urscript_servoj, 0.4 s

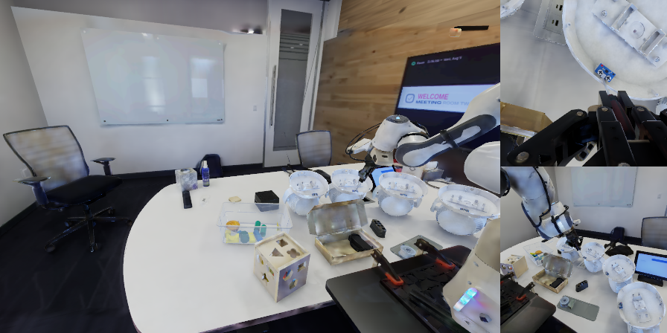R joints -89 46 67 -129 -91 147 -156, 566 -188 263, 39 -14 -91, 25 -94 25, 14. Camera -150 634 655, 89 -29 -35, -29 -96 3
servoj([-1.5571, 0.8094, 1.1699, -2.2538, -1.5820, 2.5575, -2.7264])
rq_move(216)

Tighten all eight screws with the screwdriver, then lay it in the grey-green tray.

servoj([-1.5250, 0.8212, 1.1469, -2.2313, -1.5843, 2.5544, -2.7128])
rq_move(255)
